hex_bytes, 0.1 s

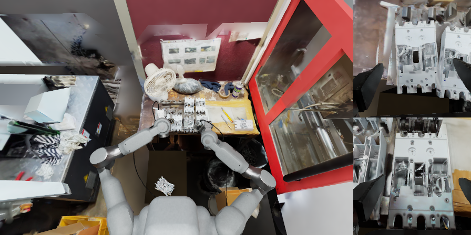R 165 1120 571, 2 74 67, 100 -2 0, 90. L -108 1066 566, -5 85 53, 99 -2 13, 82. Camera 1229, -2 87 49, 100 2 0

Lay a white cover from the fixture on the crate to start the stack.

7D57F485380B7F180719D8008008008008008002F0
